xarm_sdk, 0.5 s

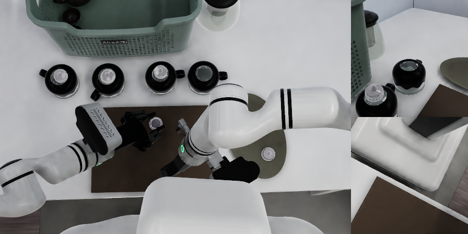R 184 18 84, -14 25 -96, -47 83 29, 28. L 292 59 79, 43 -69 -58, -85 -53 -1, 24. Camera 71 21 1014, 24 -1 -97, -4 -100 0
right.set_servo_cartesian([184.4, 17.6, 83.7, 163.3, 0.1, -150.5])
right.set_gripper_position(410)
left.set_servo_cartesian([292.5, 59.2, 79.1, -179.3, -54.5, -58.7])
left.set_gripper_position(347)

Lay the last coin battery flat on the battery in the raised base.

right.set_servo_cartesian([184.3, 17.8, 83.6, 163.3, 0.1, -150.5])
right.set_gripper_position(408)
left.set_servo_cartesian([336.6, 13.7, 83.5, -179.7, -55.0, -55.6])
left.set_gripper_position(256)
